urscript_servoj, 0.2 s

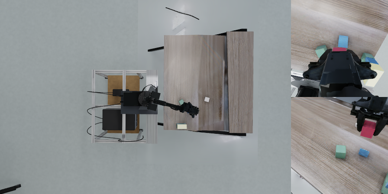R joints -14 2 22 0 65 -31, 281 -67 103, 0 -1 -100, 28 -96 1, 29. Camera 55 17 1978, -3 0 -100, 100 1 -3
servoj([-0.2517, 0.0354, 0.3862, 0.0060, 1.1417, -0.5476])
rq_move(110)

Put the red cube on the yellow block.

servoj([-0.3929, 0.0039, 0.3661, 0.0144, 1.1905, -0.6202])
rq_move(189)
